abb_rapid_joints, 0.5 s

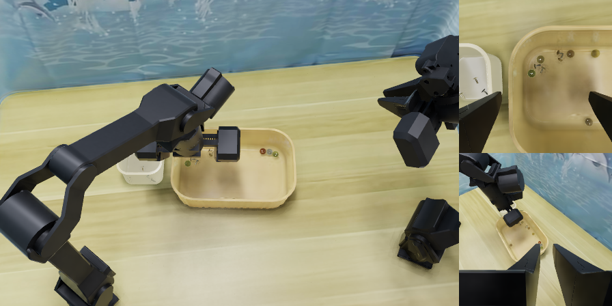R joints -8 48 91 -80 1 0, 120 -185 374, 55 57 -61, 72 -69 1, 13. L joints 2 90 65 -54 -9 -36, 231 95 95, 25 -5 -97, -18 -98 0, 86. Camera -226 89 935, 47 -7 -88, -16 -99 -1
T_ROB_R: MoveAbsJ [-8.4,48.3,91.0,-80.3,1.2,0.4], vmax, fine, tool0;
T_ROB_R: g_MoveTo 12.8;
T_ROB_L: MoveAbsJ [1.7,89.8,65.1,-53.6,-8.8,-36.3], vmax, fine, tool0;
T_ROB_L: g_MoveTo 86.0;

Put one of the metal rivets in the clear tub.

T_ROB_R: MoveAbsJ [-8.9,49.5,91.0,-80.3,0.7,0.3], vmax, fine, tool0;
T_ROB_R: g_MoveTo 14.2;
T_ROB_L: MoveAbsJ [2.7,94.6,70.0,-55.6,-6.8,-31.0], vmax, fine, tool0;
T_ROB_L: g_MoveTo 27.2;
